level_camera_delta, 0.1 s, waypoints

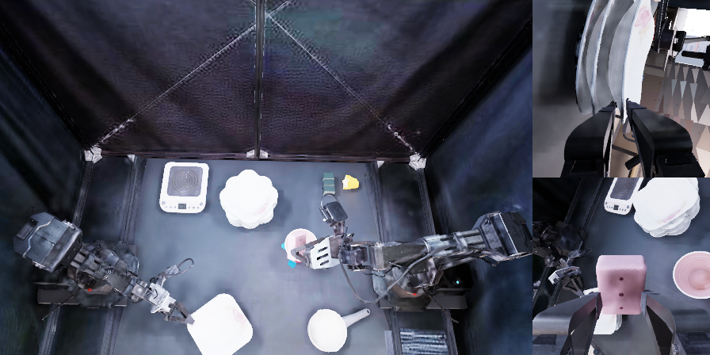R 114 924 244, -65 71 26, 74 54 40, 35. L -179 1167 97, 82 41 -40, 41 -91 -9, 8. Camera 1243, 3 90 43, 100 -3 0

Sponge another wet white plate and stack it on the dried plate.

R499499500500500500465 L499506502500500500492
